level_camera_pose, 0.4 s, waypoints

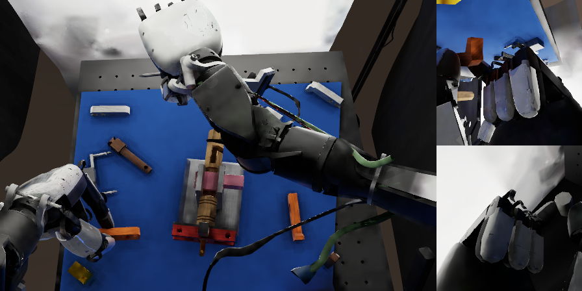R -77 537 394, -69 72 10, 27 39 -88, 11, tips 47 92 64, 49 53 69, 27 75 4, 40 74 -11, 54 71 -26. L -157 631 180, 84 53 3, -21 28 94, 11, tips 31 -93 69, 27 -57 71, 13 -73 13, 26 -76 -3, 41 -77 -15. Camera 684, 0 89 46, 100 0 0
R481634349431572510527539412011t500500500i500500500m500500500r500500500l500500500 L461658295584553503479528594011t500500500i500500500m500500500r500500500l500500500

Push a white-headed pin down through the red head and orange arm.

R487629334437575519557562446002t500501500 L465655296589545492479557579000
